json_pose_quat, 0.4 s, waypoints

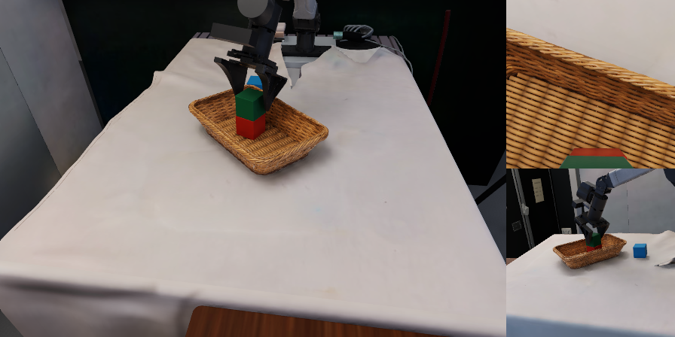R 510 -99 87, 46 -23 -86, -45 -89 0, 74. Camera 1209 17 453, -77 -14 -62, -15 99 -3
{"arm": {"position": [0.510, -0.099, 0.087], "rotation": [0.061, 0.937, -0.223, 0.260], "gripper": 0.074}}

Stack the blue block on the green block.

{"arm": {"position": [0.477, -0.101, 0.171], "rotation": [0.051, 0.941, -0.181, 0.282]}}
